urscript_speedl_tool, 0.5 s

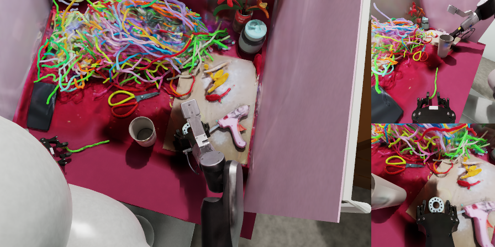R 15 917 224, -21 77 60, 94 -1 35, 69. L -362 903 158, 68 67 31, 42 -1 -91, 26. Camera 934, 0 97 26, 100 0 0

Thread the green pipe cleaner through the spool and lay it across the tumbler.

speedl(in_tool([0.002, -0.003, -0.002, 0.01, 0.00, 0.00]), a=5) # right
rq_move(194) # right
speedl(in_tool([0.000, 0.000, 0.000, 0.00, 0.00, 0.00]), a=5) # left
rq_move(163) # left
